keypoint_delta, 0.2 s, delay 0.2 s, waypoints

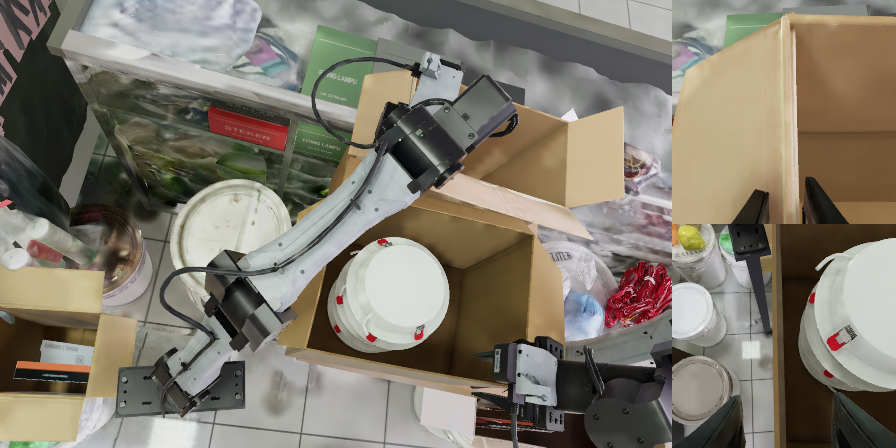R 305 605 13, -63 77 11, 15 -2 99, 45. L 210 592 371, 8 72 69, 98 5 -17, 17. Camera 892, 17 93 32, 98 -18 0

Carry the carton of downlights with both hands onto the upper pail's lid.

R499499499503502507502502498 L499504502522504494470499502
